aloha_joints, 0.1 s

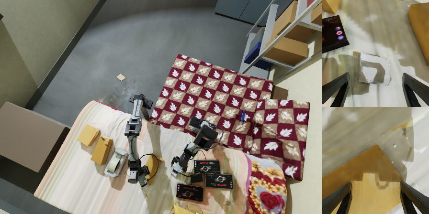R joints 21 153 120 -27 -21 -25, 545 -4 67, 30 51 -81, 80 -59 -7, 71. L joints -12 115 35 36 -2 -1, 402 201 72, 72 -12 -69, -18 -98 -1, 80. Camera 326 39 1331, -27 -11 -96, -37 93 0
[-0.208, 2.000, 0.612, 0.629, -0.029, -0.012, 0.82, 0.371, 2.666, 2.091, -0.474, -0.372, -0.440, 0.72]

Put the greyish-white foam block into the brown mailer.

[-0.201, 2.093, 0.625, 0.672, -0.020, 0.014, 0.82, 0.370, 2.674, 2.050, -0.441, -0.366, -0.445, 0.72]
